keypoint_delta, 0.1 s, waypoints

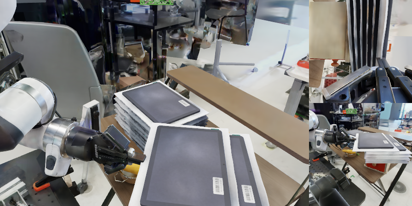R -33 401 428, 95 7 -30, 7 -100 -1, 3. Camera 572, 0 51 86, 100 0 0

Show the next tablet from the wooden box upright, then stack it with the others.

R500497498500496500500505500
